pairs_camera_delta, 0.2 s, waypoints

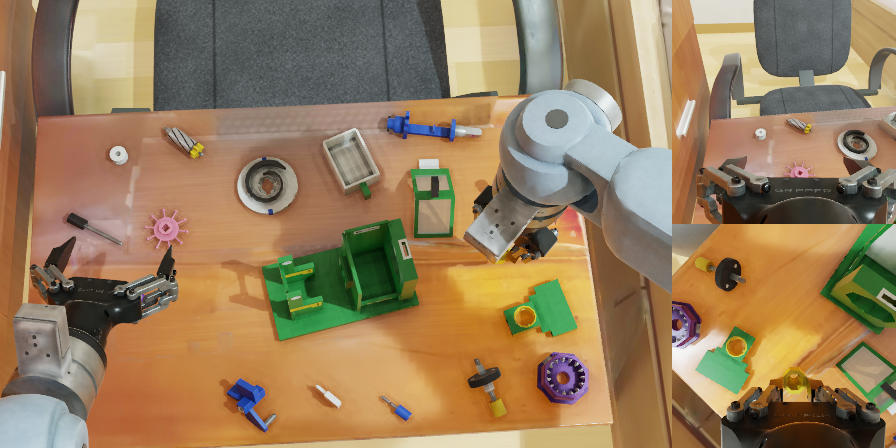R 189 30 1091, 0 32 95, -75 -62 21, 25. L -227 19 1012, 9 -57 82, 99 9 -5, 104. Camera 1099, 0 -31 -95

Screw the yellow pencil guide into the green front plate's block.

R: position x=-1 y=-7 z=-15 rotation rx=+0.4 ry=-0.2 rz=-0.1 grip=-11
